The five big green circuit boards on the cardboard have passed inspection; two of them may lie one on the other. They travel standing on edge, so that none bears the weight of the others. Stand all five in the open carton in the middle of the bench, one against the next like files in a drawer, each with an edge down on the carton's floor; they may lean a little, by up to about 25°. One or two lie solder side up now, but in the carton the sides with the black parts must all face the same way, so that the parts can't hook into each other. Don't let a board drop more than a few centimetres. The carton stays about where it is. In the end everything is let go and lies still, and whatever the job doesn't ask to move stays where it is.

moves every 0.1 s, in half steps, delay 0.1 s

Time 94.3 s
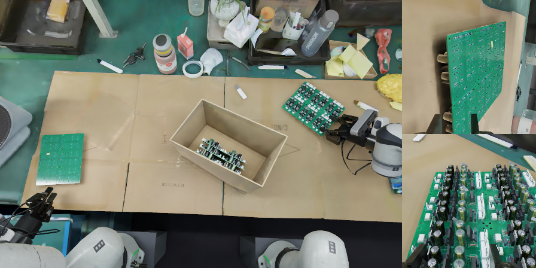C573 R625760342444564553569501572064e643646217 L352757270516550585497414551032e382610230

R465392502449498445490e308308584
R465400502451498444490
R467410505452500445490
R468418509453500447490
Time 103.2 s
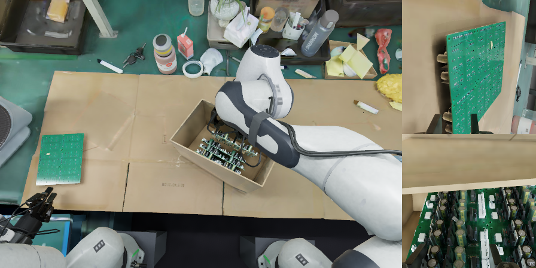C573 R515716311483593468588499453064e569603231 L352757269516550585497414551032e382610229

R471528500
R473528499
R474528500500498500490
R475524502
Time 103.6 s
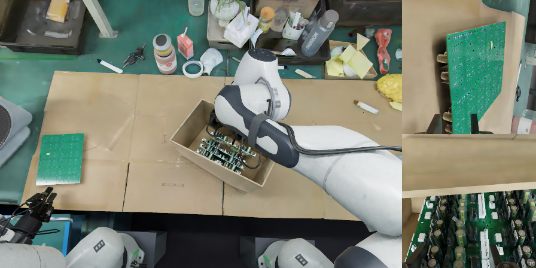C573 R515719311484593468588499453064e570604232 L352757269516550585497414551032e382610229

R475524502
R475524502
R475520502
R475516502
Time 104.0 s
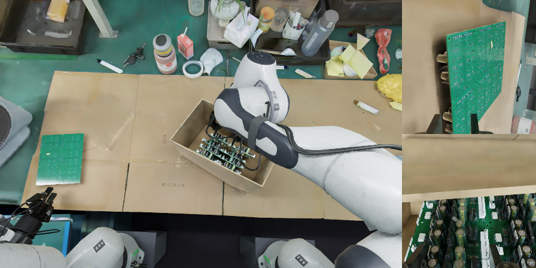C573 R514721310484593468588499453064e571604233 L352757269516550585497414551032e382610229

R476514504
R477512505
R477512505
R476510504
R476510504
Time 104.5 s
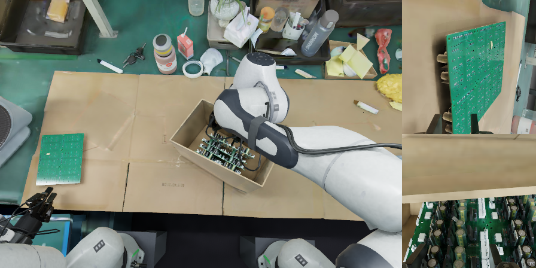C573 R514721310484593468588499453064e571604233 L352757269516550585497414551032e382610229

R478508503
R482508505
R483506504
R483506504
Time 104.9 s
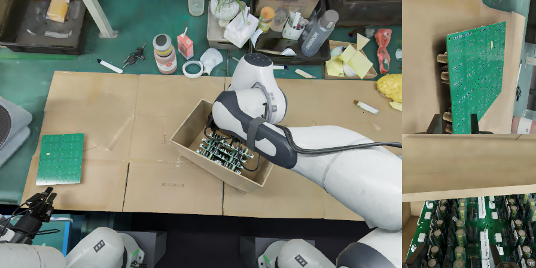C573 R513722310484594469588499453064e572604234 L352757269516550585497414551032e382610229

R483506504
R483504504
R483504504
R483504504
R485502503
R487500502
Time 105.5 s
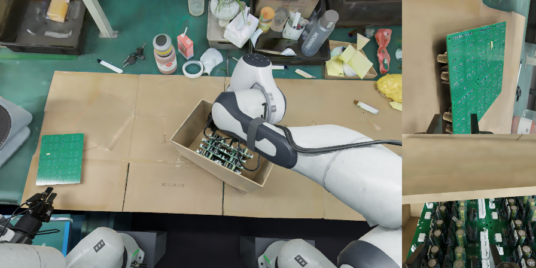C573 R513723310485594469588499453064e572605235 L352757269516550585497414551032e382610229

R487500502
R487500502e523508521
R487500502
R487500502
R485498503
R485496503
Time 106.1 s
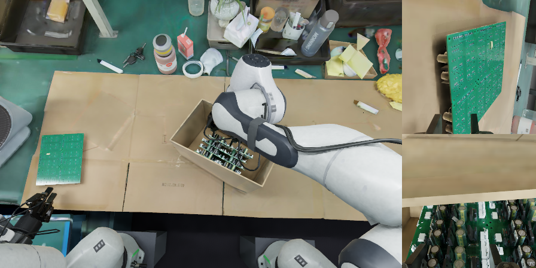C573 R513723310485594469588498453064e573605235 L352757269516550585497414551032e382610229

R487496502
R488496501
R490496499
R490496499
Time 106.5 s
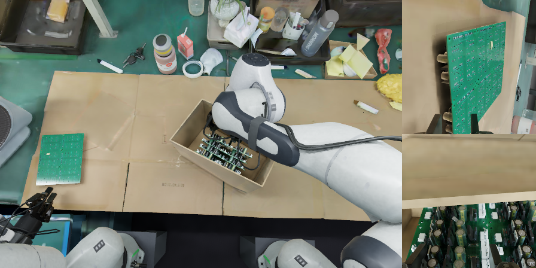C573 R513723311485594468588499453064e574605236 L352757269516550585497414551032e382610229

R492496498
R492498498
R493498497
R493498497
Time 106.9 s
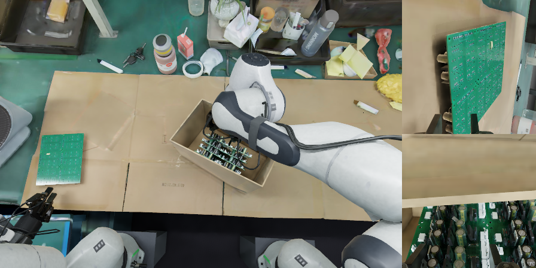C573 R512723311485594468589499453064e574605236 L352757269516550585497414551032e382610229

R493498497
R493500497498500501514 L499504503
R493504497498500501513 L501508504
R493504497498498501513 L502516513
R496504498499498503508 L502526521
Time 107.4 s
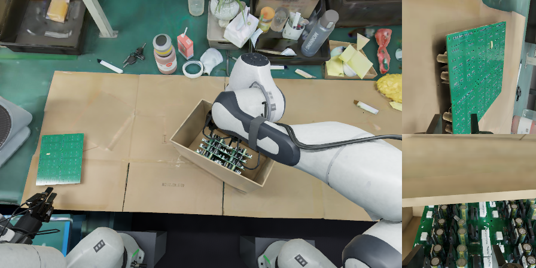C573 R512723311484594468588499453074e574605237 L352757270516550585497414551032e382610230

R499504498 L501534531
R502506499 L504544536
R502500499 L505548537
R501494497 L502550539
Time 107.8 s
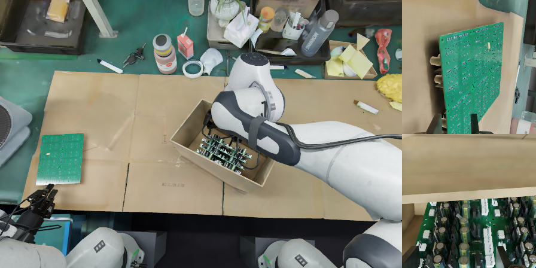C573 R511723311484593468589499454077e575606237 L352757273515550586498414550032e382611231

R502480496 L497544543
R502470496 L491538544
R504444495 L489532538
R507422496 L489528534
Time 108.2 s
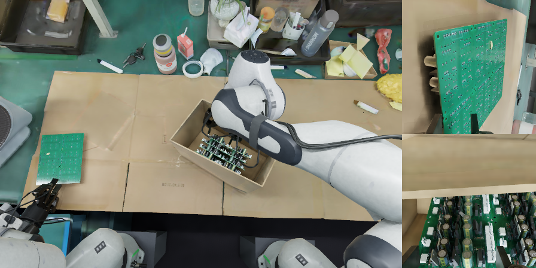C573 R511720312484593468589500454077e574605236 L353761279515550585497414551032e381613235

R529392500 L490524525
R554372505502500496500 L489522519
R605384507508504490500 L489520517
R644406508512510485500 L490520514
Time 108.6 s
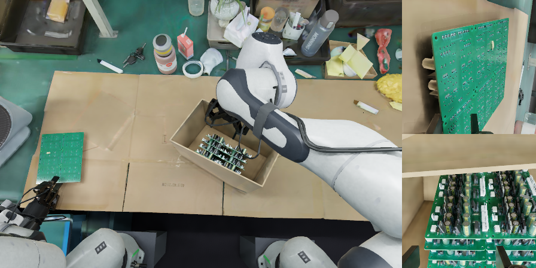C573 R514705313481592465588501453077e570603230 L353761281516551585498414551032e381613236

R675434504517518482500e338504386 L490520514
R689452502518526481500e350514400 L490520514
R694462499520532480500 L490520514
R693470495522534478500 L490520514
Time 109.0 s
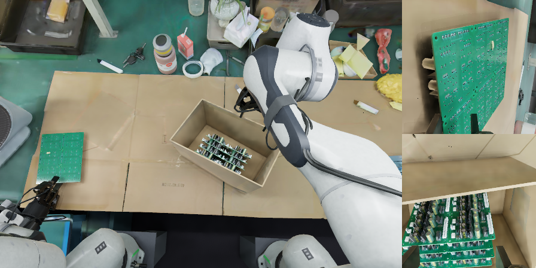C573 R539693317484595471583497444077e556602219 L353762281516551585498414551032e381613237

R688472493521534481500 L492518513
R683470494523534485500 L493516507
R682468499524534486500 L497510502
R686468502524534486500e452516493 L499504498
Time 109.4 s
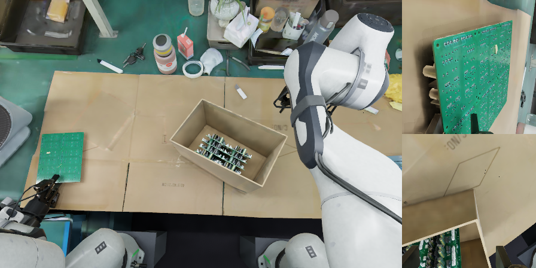C573 R567688318489598481570494429077e549603215 L352764283516551585498415552032e379615239

R680468501523530487500e467512505
R675468499520524487500 L501502497
R648470498517516489500 L501502497
R626470498511508491500 L501502497
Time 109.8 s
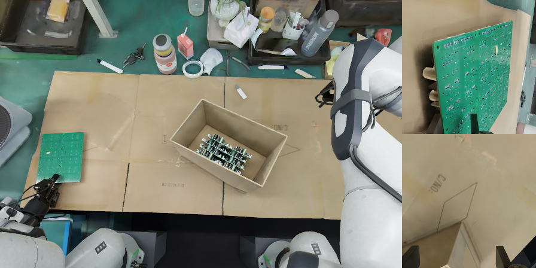C573 R594685319490599492557499418077e549604217 L352764283516551585498414552032e379615239

R588474499507500493500 L501502497
R561478505506496494500 L501502497
R534484508505494497500 L502502496
R518488509504494499500 L501502494
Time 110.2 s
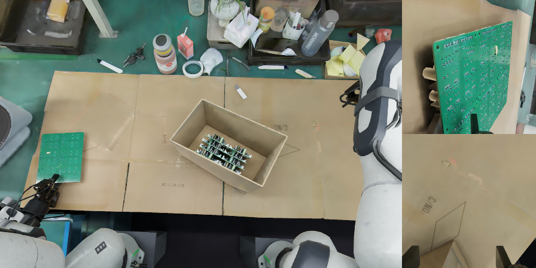C573 R608683318493600494553498415077e551603219 L352764283516551585498414552032e379615239

R510490508504494499500 L501502494
R509490506504494499500e496502501 L501502494
R509490503503494498500 L501502494
R508490504503494498500 L501502494
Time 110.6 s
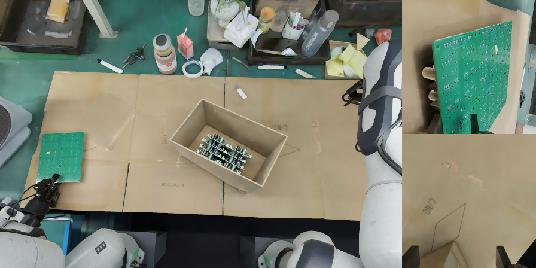C573 R609682319493600494553499415077e552603219 L352764283516550585498414551032e379615239

R507490503503494498500 L501502494
R505490504504494499500 L499502496
R506490501504494499500 L499502496
R506490501504494499500 L499502496
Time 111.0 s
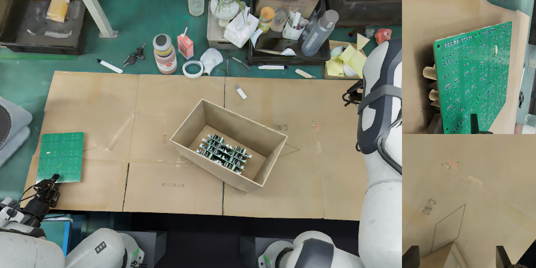C573 R609682319493600494553499415077e552603220 L352764283516550585497414551032e378616239

R504490502504494499500 L499502496
R504490502504494499500 L499502496
R504490502504494499500 L499502496
R504490502504494499500 L499502496
R504490502504494499500 L499502496
R504490502504496499500
R503492501
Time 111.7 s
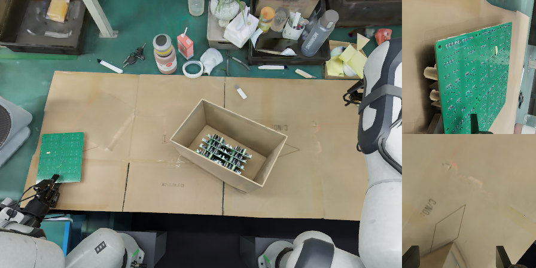C573 R609682319493600495554499416077e552603220 L352764283516550585497414551032e378616239

R502494499
R500496500
hold
hold
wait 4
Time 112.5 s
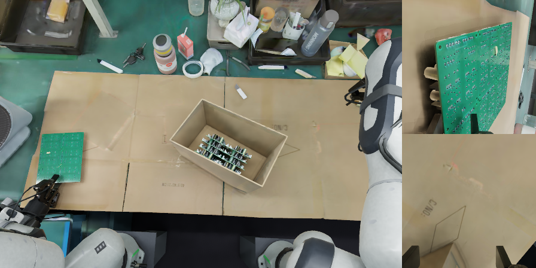C573 R610681319494600495555499417077e552603220 L352764283516550585497414551032e378616239

hold
R496498498
R496500498
R498500497
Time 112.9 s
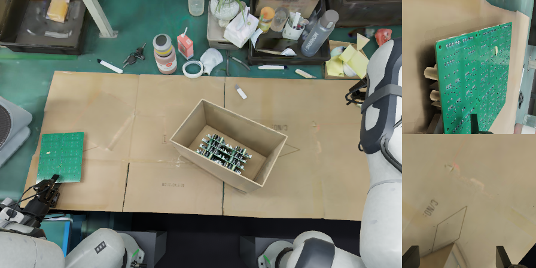C573 R610681319493600496555500416077e552603220 L352764283516550585497414551032e378616239

R498502497
R498502497
R498502497
R498502497 L501502497498502501468
R498502497 L501502497498502501468
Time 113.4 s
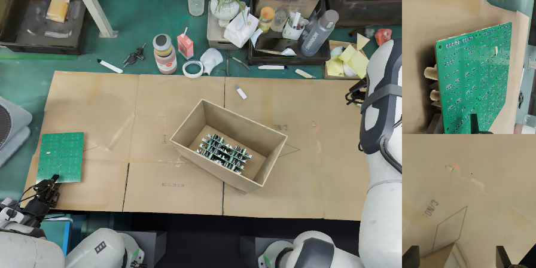C573 R610681319493600496555500416077e552603220 L352764283516550585497414551032e378616239

R498502497 L502500499498502501469
R498502497 L502492506503502501485
R498504497 L502492506502502499485
R498504497 L502492506502502499485
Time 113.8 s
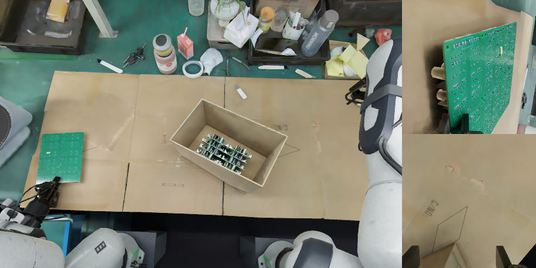C573 R610681320494600496555500416077e551603219 L352765282516551584497415552016e378616239

R498504497 L502492506
R498504497 L502492506
R498504497 L502492506
R498504497 L502492506
R499504498 L501476509
L501462512
L502414525510502501490
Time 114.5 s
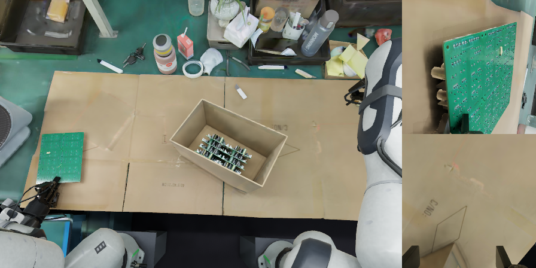C573 R610681319494600496555500416077e551603219 L352765282516551584497415552016e379615239

L501368538517502501490
L503334555504500499490
L505314569487498499490
L513314585466496499490
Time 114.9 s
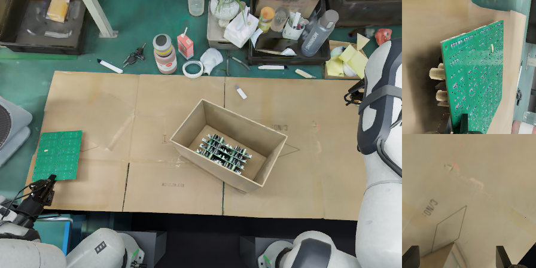C573 R610681319494600496555500416077e551603219 L350757284518553583498416554014e385611233

L523318600454496499490
L530338610451496502490
L528364608450496500490
L529364598451496499490
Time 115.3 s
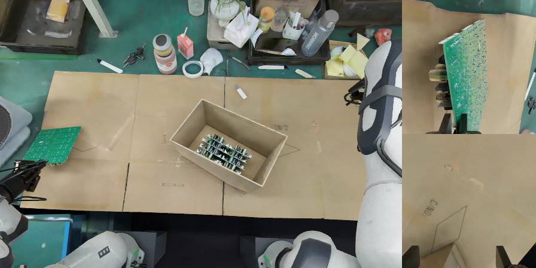C573 R610681319494600496555500416077e551603219 L349738295519574565497435576012e407601217

L523352593453496498490
L541324581455504501490
L566296567457512500490
L602284542459532503490
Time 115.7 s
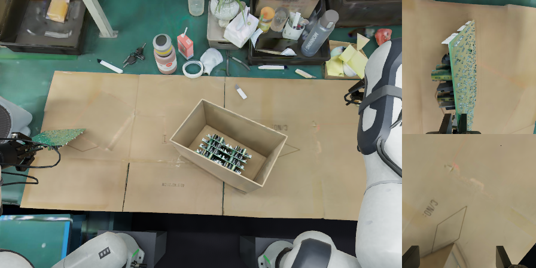C573 R610681319494600496555500416077e551603219 L352725306520588544498456590012e414600214

L626286520460548505490
L637310500465568509490
L640332494467582512490
L634356493474594515490
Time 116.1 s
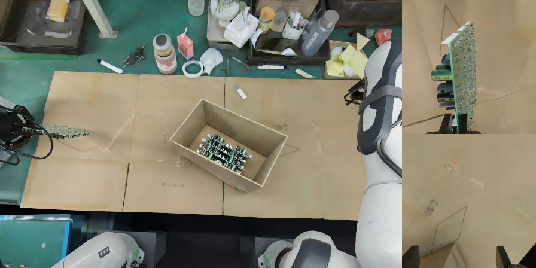C573 R610681319494600496555500416077e551603219 L368698311526595517520478595012e422600209

L628370494477602515490
L623378493482606517490
L619380491485606517490
L618382494491608518490
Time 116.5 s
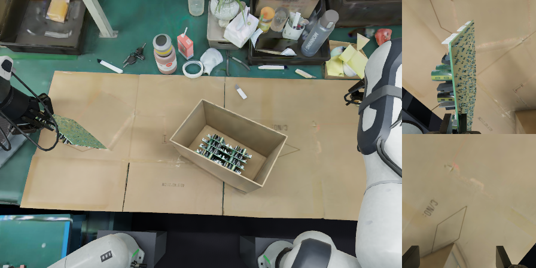C573 R610681319494600496555500416077e551603219 L387681310521597491565493576012e424600209

L620384493493608519490
L623388490495608518490
L628392487499608517490
L632398485501610516490
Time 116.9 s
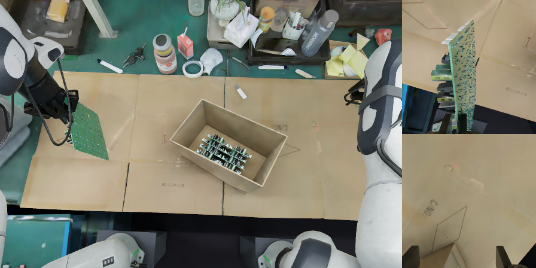C573 R610681319494600496555500416077e551603219 L405668310504598478595502530012e426600209

L633402484504610514490e504504459
L635408480505610511490e500504457
L637414479506610508490
L638422480506610506490
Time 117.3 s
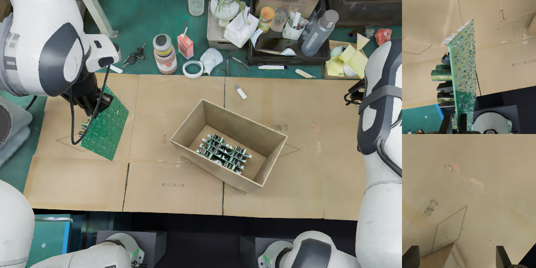C573 R610681319494600496555500416077e551603219 L428658311486597482594508467012e426600206

L638430480505608504490
L640438484505608504490
L641444488505610504490
L643452494507610503490
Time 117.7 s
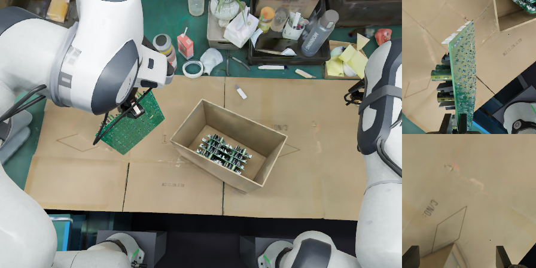C573 R610681319494600496555500416077e551603219 L450652310479597492562507422012e426600204

L646460499507610503490
L655466503506610501490
L665470506506610501490
L684472510506604501490
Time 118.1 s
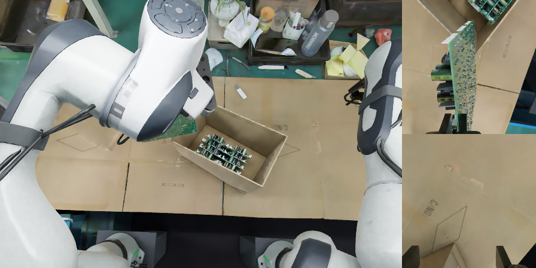C573 R610681319494600496555500416077e551603219 L472650310479598506510508401012e427600204

L699470510504596499490
L710472510504576499490
L716472511504560499490
L681496512503538498490
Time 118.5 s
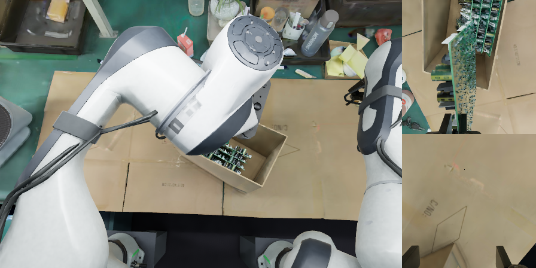C573 R610681319494600496555500416077e551603219 L499650311483597516465509407012e430600212

L646520511501522497490
L589528508501508497490
L548524504
L522498497506500498490
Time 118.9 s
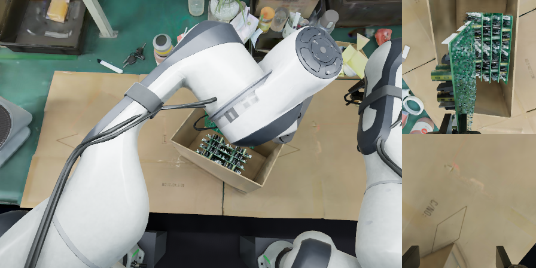C573 R610681319494600496555500416077e551603219 L518657313486598516453507412012e435602226

L511474491509500499490
L507462486512498499490
L506460484512498499490
L506460484512498499490
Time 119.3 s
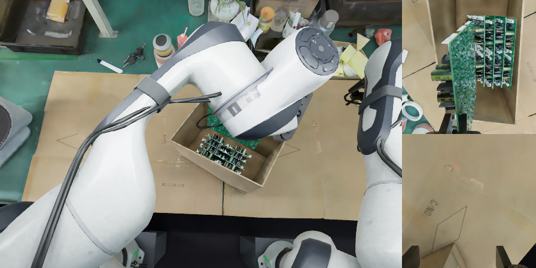C573 R610681319494600496555500416077e551603219 L520661314486598514452506412012e436603229

L506460484511498498490
L506460484511498498490
L506460484511498498490
L506460484511498498490
L506460484511498498490
L503464483509500499490
L501470487507500500490
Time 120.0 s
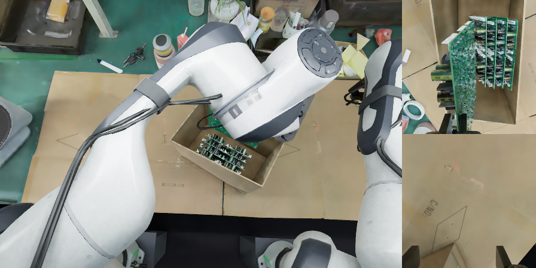C573 R610681319494600496555500416077e551603219 L521660314486598515452507412012e436603228

L499474488507500500490
L499476488507500500490
L499476488507500500490
L499476488507500500490
L499476488507500500490
L499476488507500500490
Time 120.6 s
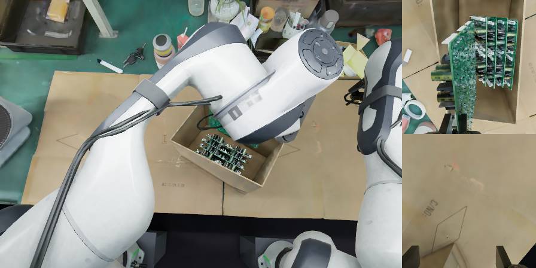C573 R610681319494600496555500416077e551603219 L521659314487598516452508412012e436603228

L499478488506500501490
L499484491
L497494495
L496502498
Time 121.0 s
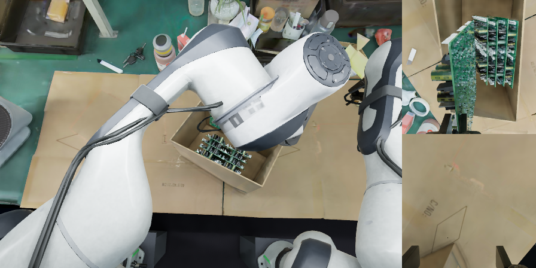C573 R610681319494600496555500416077e551603219 L522656312487597519452511413012e436602226

L494506499
L494506499
L494506499
L499510510501498502490
L503514519
L509542528504498499490
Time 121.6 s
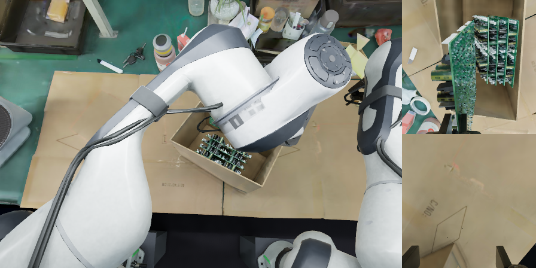C573 R610681319494600496555500416077e551603219 L521655313487597520452511413012e436602226

L516570535505500497490
L515572531
L509586521503500498490
L502592513505500497490
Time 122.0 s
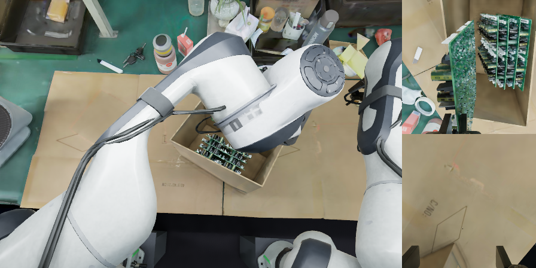C573 R610681319494600496555500416077e551603219 L523662316488597523452514413012e436602226

L498590508505500497490
L492596503507500496490
L486596500508498497490
L483588499509498496490
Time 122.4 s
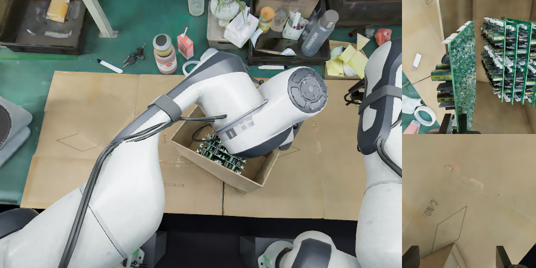C573 R610681319494600496555500416077e551603219 L526676317490596525451517414012e436603226

L479588497511498498490
L479588497511498498490
L479580497511498498490
L482584498509498496490
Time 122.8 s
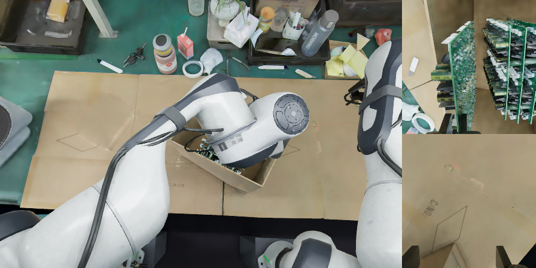C573 R610681319494600496555500416077e551603219 L525690316491595528452521415012e436602226

L483586497509498496490
L484570498508498497490
L486570497508498497490
L490566499507500496490
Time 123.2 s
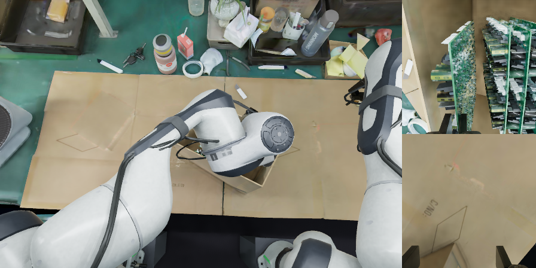C573 R610681319494600496555500416077e551603219 L524702315492594532452525416012e436602226

L494550502505500497490
L496552501504500495490
L497548502
L499540503
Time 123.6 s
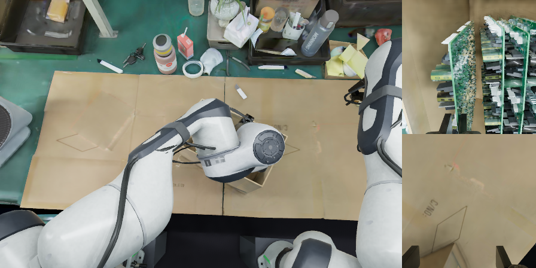C573 R610681319494600496555500416077e551603219 L523710314493593536451528417012e436602226

L498540501502498496490
L499536503
L499530503
L501528502
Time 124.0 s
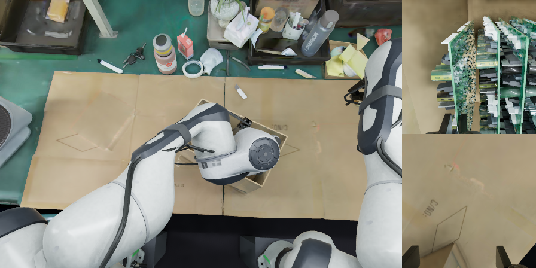C573 R610681319494600496555500416077e551603219 L522714314494593537451529418012e436603227

L501526502
L502528503502498496490
L502526503
L501526502
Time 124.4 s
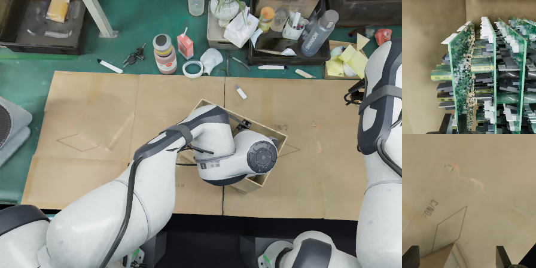C573 R610681319494600496555500416077e551603219 L522717313494592538451530418012e436603228

L501524502
L501518502
L502514503
L502512503
